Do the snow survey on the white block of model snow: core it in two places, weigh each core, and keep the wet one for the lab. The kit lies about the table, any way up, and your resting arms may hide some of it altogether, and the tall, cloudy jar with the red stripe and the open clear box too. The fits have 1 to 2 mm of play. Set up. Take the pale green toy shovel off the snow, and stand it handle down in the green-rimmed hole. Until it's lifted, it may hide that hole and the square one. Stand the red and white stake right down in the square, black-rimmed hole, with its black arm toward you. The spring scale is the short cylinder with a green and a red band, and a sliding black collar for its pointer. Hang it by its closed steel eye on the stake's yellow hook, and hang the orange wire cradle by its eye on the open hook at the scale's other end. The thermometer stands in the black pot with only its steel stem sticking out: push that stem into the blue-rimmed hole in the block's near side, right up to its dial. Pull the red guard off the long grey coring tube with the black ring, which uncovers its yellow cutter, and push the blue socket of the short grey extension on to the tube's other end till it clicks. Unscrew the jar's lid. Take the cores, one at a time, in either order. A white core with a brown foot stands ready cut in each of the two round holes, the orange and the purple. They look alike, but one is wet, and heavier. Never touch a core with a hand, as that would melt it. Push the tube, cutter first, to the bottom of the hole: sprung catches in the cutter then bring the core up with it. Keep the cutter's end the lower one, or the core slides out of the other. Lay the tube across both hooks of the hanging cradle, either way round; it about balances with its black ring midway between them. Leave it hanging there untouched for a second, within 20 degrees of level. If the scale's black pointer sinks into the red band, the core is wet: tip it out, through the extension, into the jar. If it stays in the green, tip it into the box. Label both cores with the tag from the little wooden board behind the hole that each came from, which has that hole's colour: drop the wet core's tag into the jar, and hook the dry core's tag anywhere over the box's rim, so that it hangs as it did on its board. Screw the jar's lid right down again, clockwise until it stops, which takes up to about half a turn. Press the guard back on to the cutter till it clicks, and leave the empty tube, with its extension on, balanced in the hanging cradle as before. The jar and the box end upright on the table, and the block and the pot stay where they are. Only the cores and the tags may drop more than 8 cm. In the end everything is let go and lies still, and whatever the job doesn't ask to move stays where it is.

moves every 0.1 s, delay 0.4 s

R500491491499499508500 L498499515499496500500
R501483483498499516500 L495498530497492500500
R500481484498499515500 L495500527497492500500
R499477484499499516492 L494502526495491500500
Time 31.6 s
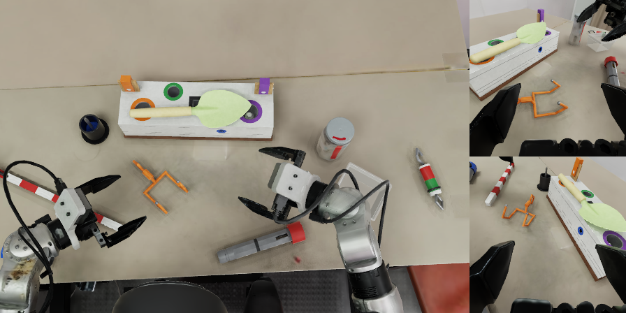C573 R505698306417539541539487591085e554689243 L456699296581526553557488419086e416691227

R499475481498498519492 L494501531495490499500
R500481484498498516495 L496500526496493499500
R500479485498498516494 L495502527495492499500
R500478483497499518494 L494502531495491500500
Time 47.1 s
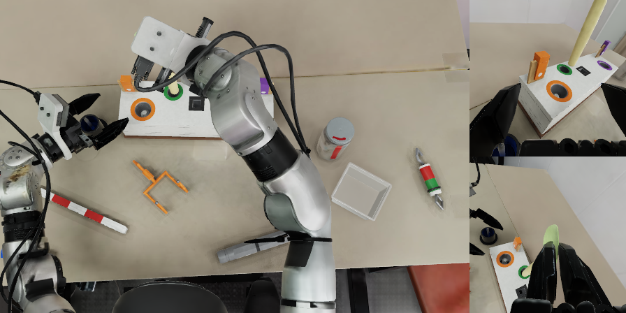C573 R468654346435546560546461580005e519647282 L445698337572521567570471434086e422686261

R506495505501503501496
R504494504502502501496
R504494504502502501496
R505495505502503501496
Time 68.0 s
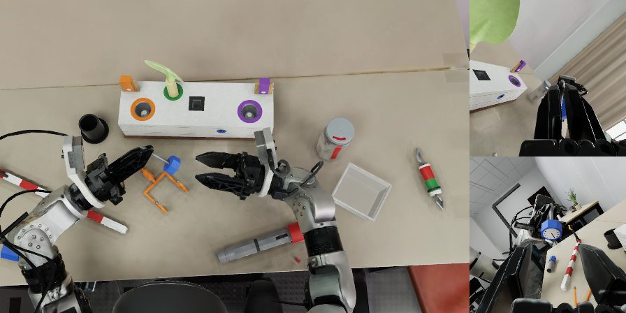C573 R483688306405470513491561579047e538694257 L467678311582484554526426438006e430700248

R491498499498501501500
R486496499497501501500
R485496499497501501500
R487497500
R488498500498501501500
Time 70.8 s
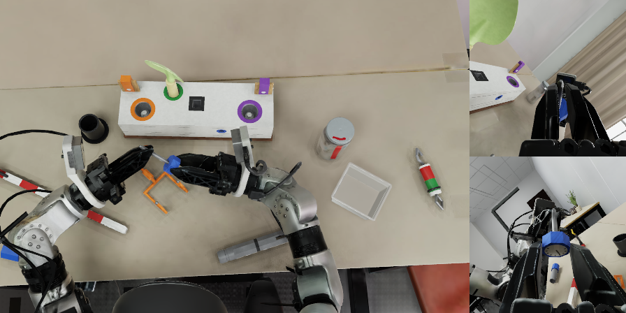C573 R473685306406469515492564577027e533696257 L467678310583482553524426437015e430700248

L498502502
L498503502
L498503502
L498502503
L498502503
L498502503
L498503503
L498502502
L498502502
L498502502
L498501502
L498502502
L498502502
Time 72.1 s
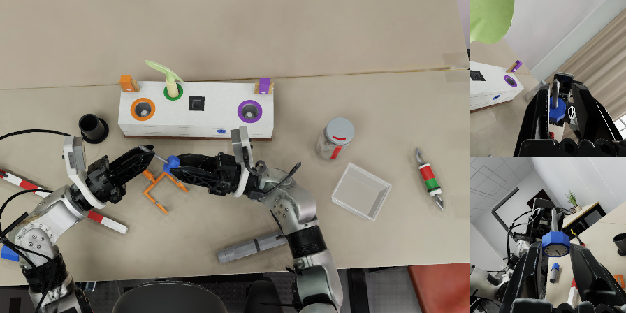C573 R473685306406469515492564576027e533696257 L468678310583482552524426437023e430700248

L498502502
Re512493504 L498502502
Re523484509 L498502502
Re528476514 L498501501
R498498500499500503490e522472517 L499501501
R498499501498501503490e515475515
R500501502498502502490
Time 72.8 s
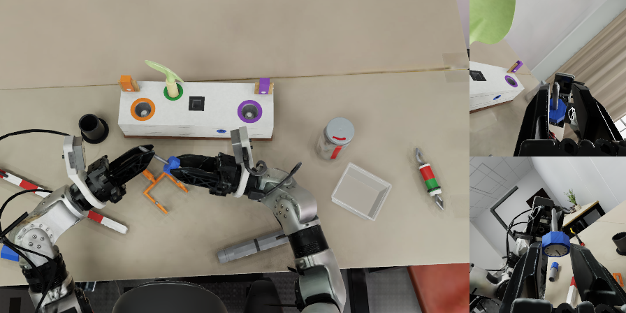C573 R474685306405471515493563577027e535694258 L468678310583482553524426437023e430700248

R501501503498502502490
R501499503
R502497504
R502496504
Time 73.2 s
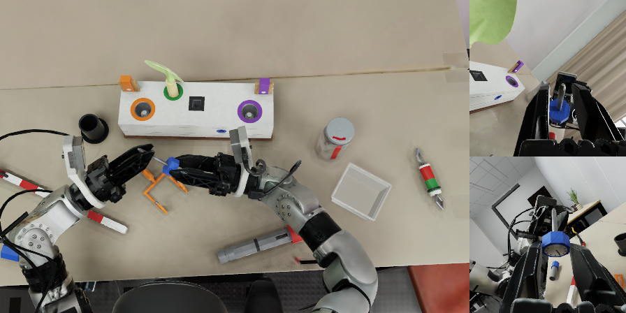C573 R473685306405470513491562578027e543686263 L467678311583482553524426437023e430700248

R502496505
R502496505
R502496504
R502497504
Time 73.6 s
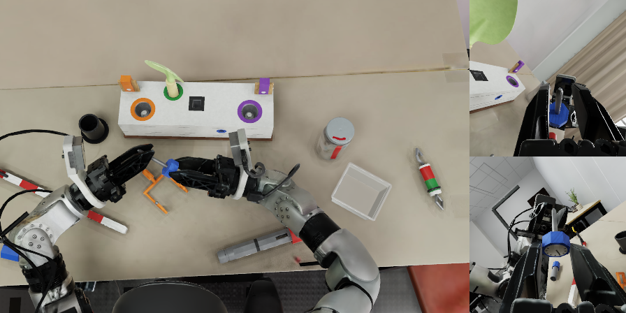C573 R473686305406470514491564577027e544685263 L467678311583482554525426437023e430700247

R502497504
R502497504
R502497504
R502497504
R505503505499508497490 L491502494
R508509506497515493490 L483504489
R510512505497520490490 L477504484
R510512506498521489490 L477501483
R510512505499520488490 L484500489
R510511505499520488490 L493499496
R510512505498521488490 L498499500
R510513504498521489490
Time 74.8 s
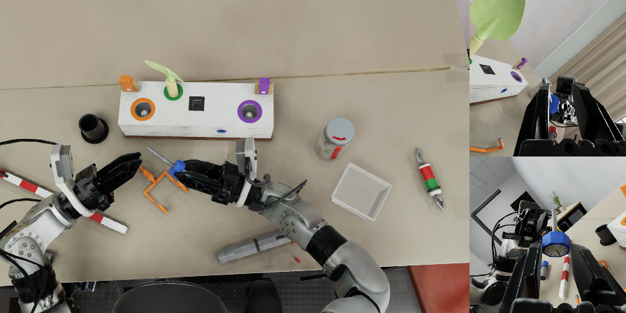C573 R475690306407479531509568573027e548686259 L461680307582483554525425438023e427699244

R510513503498520489490
R511514503499520488490
R511514503498520488490
R511515503498520488490
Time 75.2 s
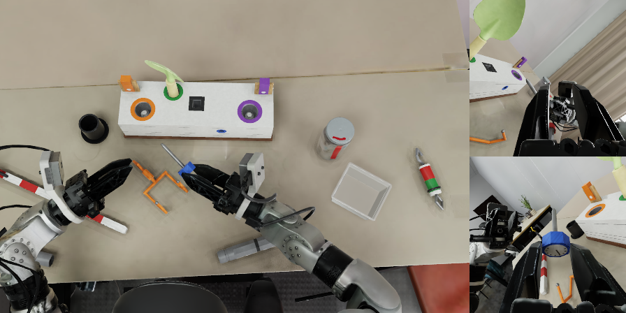C573 R479696307416494553536568564027e551687252 L459680305582482554524426438023e425699241

R510515502498520488490
R511515502498520487490
R511515501498520487490
R512515501498520487490
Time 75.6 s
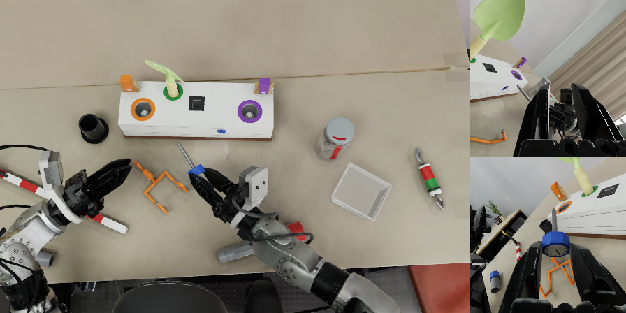C573 R483702308431508572559563550027e551689248 L458680305582482554525426438023e425699242

R512515500498520488490
R512516500497519487490
R512518501497519487490
R511517501497518487490
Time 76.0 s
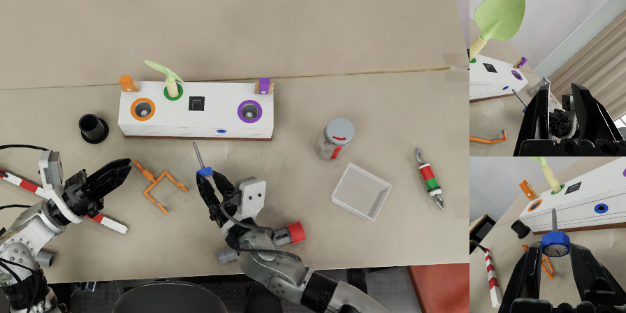C573 R487709309455521587579554528027e547693246 L458680305582482554525426438023e425699242

R509512500498513490490
R506508503499508493490
R504504506500504496490
R502502508501503497490
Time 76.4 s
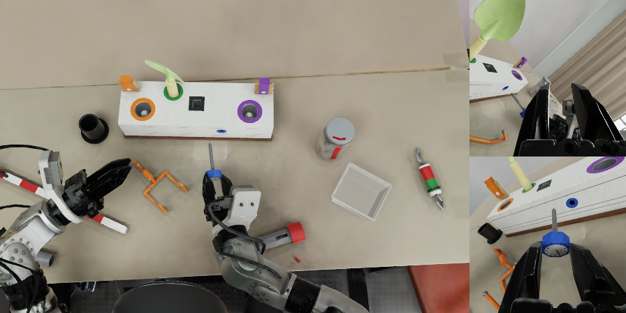C573 R490714310480530593590544506027e542697245 L458680305582482554525426438023e425699242

R503501508501502498490
R502501508500502498490
R501501508
R500502505
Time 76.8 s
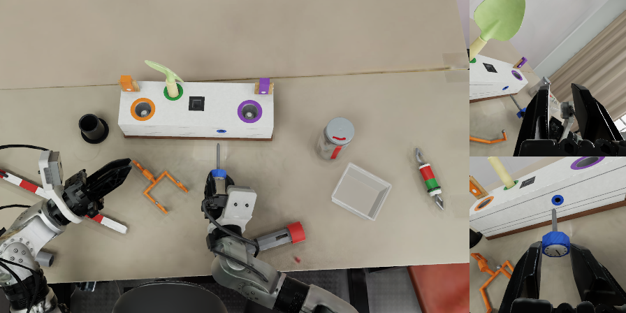C573 R492716311488532594592539499027e539698246 L458680305582482554525426438023e425699242

R501502502
R500500500
hold
hold
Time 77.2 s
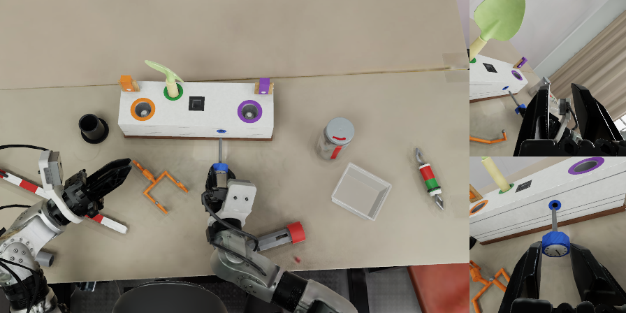C573 R492716314490532594593537497027e538698247 L458680305582482554525426438023e425699242

R499500502
R499500505499500500490
R499501507
R500501504
R500501502
hold
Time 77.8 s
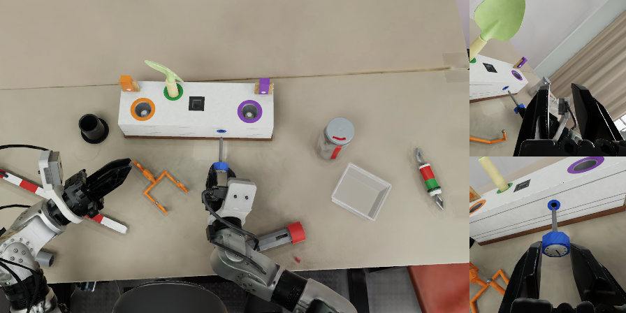C573 R492717314490532594593537497027e538698248 L458680305582482554525426438023e425699242

hold
hold
hold
R500500503
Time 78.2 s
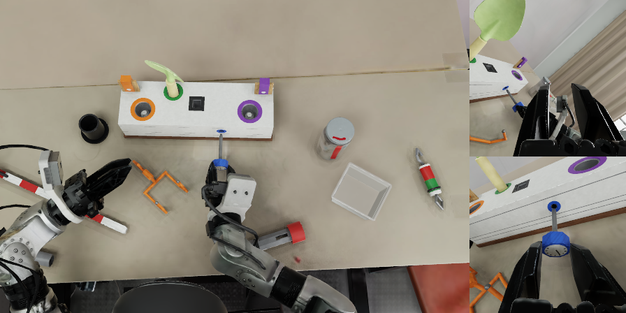C573 R492717316490533594593537496027e537698249 L458680305582482554525426438023e425699242

R500500506
R500500508
R500501509
R501501512
R501501515
R501500517
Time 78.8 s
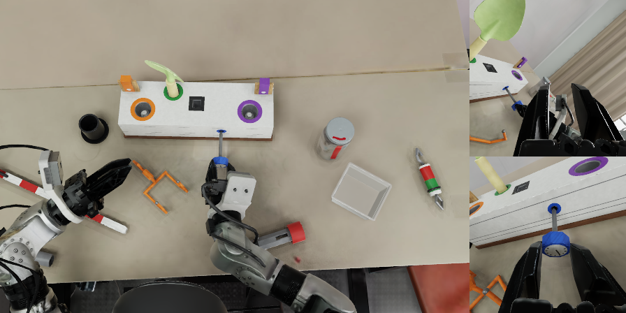C573 R492717317490533594593537497027e537698250 L458680305582482554525426438023e425699242

R501500517
R501500516
R502500515
R502500512
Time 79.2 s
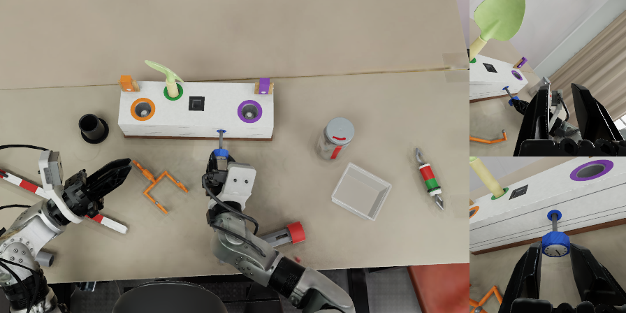C573 R492717321490533594593537497027e536697252 L458680305582482554525426438023e425699242

R501500508
R501500507
R501500508
R501499509
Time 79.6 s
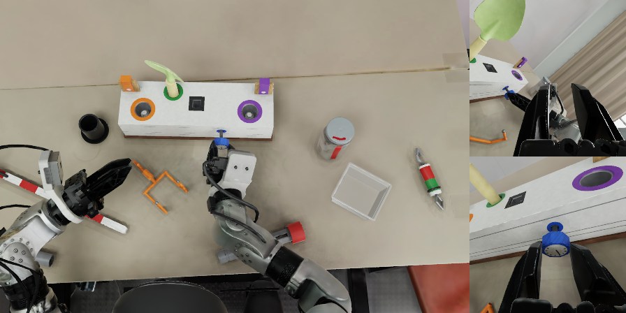C573 R493717327490533594593537497027e534697255 L458680305582482554525426438023e425699242

R501499509
R501500507
R501500504
R501499502
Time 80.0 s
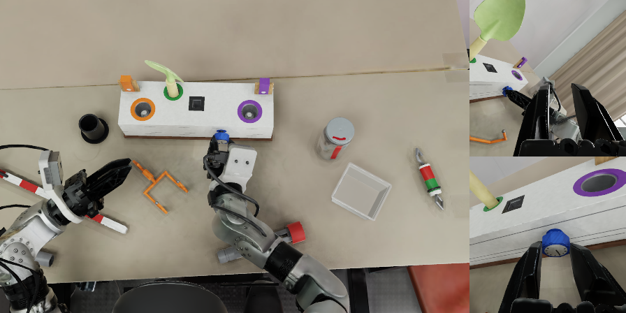C573 R493717329490533594593537497027e533696256 L458680305582482554525426438023e425699242

R501499502
R501499502
R501499502
R501499502
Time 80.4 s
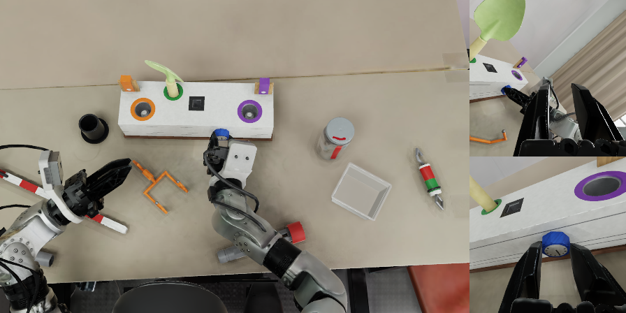C573 R493717331490533594593537496027e533696257 L458680305582482554525426438023e425699242

R501499502
R500499502
R501499502
R501499502
R501499502
R501499502
R501499502
R501499502499500500514
R501499502499500500512
R501499502500500500510
R501498501
R501498501
R501498501
hold
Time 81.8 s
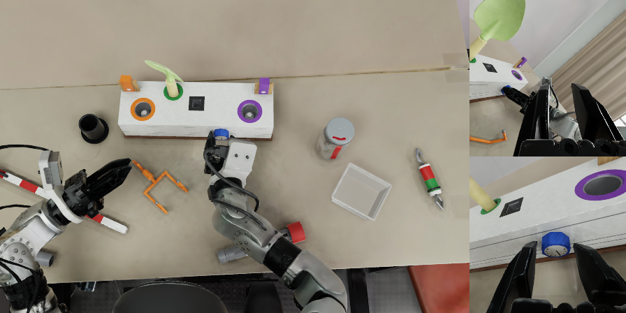C573 R492717331490534593593538496038e533696257 L458680305582482554525426438023e425699242

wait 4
R501495489 L493505512500493505500
R503491477 L485510523499487510500
R505489471500498500500 L477513533498481513500
R506489472500495501500 L474514534497480513500
R511492482500492503500 L472514534497480512500
R515495490500490505500 L469514532496479512500
R518497496499490507500 L467513530495479511505
